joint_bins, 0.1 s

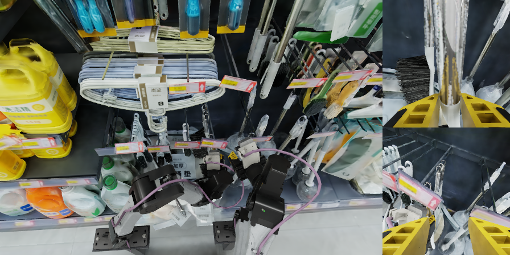R joints -24 25 50 -50 -34 -29, 192 -212 585, 91 21 -36, 31 -92 24, 43. L joints -71 121 56 43 -59 -33, 287 -158 379, 97 -16 -19, -12 -97 23, 21. Camera -161 -26 1245, 57 -3 -82, -6 -100 0

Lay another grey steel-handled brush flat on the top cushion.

128 128 128 128 128 128 118 126 125 124 130 129 128 0
